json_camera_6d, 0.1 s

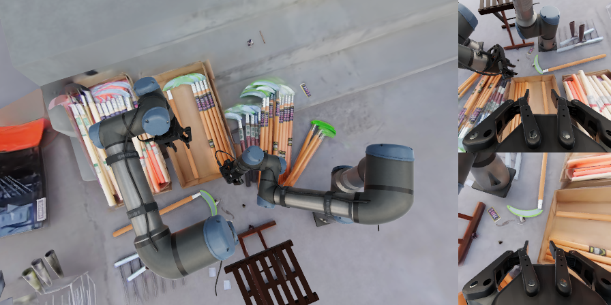R -6 126 1084, -34 39 86, -53 -83 17, 49. L -200 -21 886, 19 60 78, -97 24 5, 51. Camera 1295, -1 -20 -98
{"right": {"position": [-0.006, 0.126, 1.084], "rotation": [-0.774, 0.400, -0.491, -0.534, -0.829, 0.165], "gripper": 0.049}, "left": {"position": [-0.200, -0.021, 0.886], "rotation": [0.160, 0.761, -0.629, -0.969, 0.243, 0.047], "gripper": 0.051}}

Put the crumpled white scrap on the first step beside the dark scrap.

{"right": {"position": [-0.036, 0.197, 1.100], "rotation": [-0.698, 0.514, -0.498, -0.654, -0.741, 0.153], "gripper": 0.049}, "left": {"position": [-0.200, -0.021, 0.886], "rotation": [0.161, 0.760, -0.629, -0.969, 0.243, 0.046], "gripper": 0.050}}
